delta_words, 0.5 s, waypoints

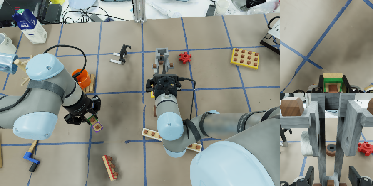R 58 684 389, -2 50 87, 100 0 2, 60. L -218 652 196, 9 99 -12, 79 0 61, 31. Camera 802, -5 91 42, 100 5 0

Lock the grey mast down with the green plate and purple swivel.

R left 20 up 7 near 17 ccw 1 close 1 L right 6 up 1 away 2 cw 2 close 31
